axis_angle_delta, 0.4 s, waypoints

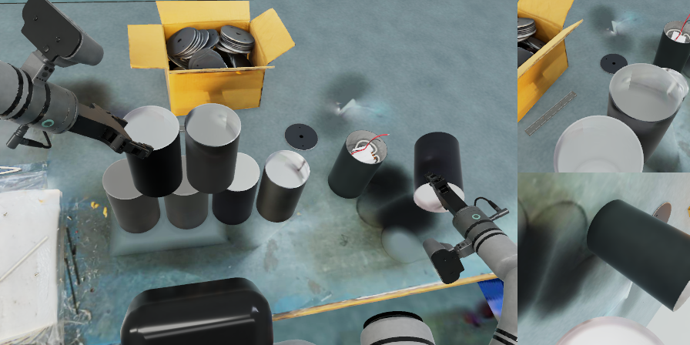R 346 -547 212, 90 -9 -42, 40 57 72, 8. L 382 57 393, 31 -49 -81, -83 -55 2, 63. Camera -19 -9 889, 52 -20 -83, -19 -97 12

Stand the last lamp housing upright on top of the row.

right position: -1.8 8.1 5.5; rotation: 0.71 0.48 -0.51 27.7; gripper: 0.0
left position: 0.0 0.0 0.0; gripper: 6.4
